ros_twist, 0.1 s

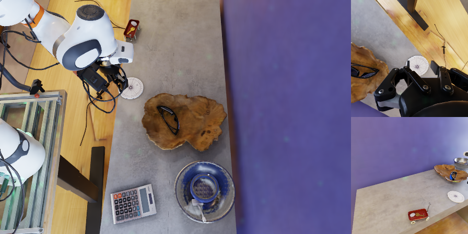R 307 253 105, -1 1 -100, -67 74 2, 61. Camera 492 -321 937, 3 45 -89, 100 -7 0

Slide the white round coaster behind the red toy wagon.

twist: {linear: {x: -0.012, y: 0.018, z: -0.016}, angular: {x: 0.00, y: 0.00, z: 0.00}}
gripper: {position: 0.061}
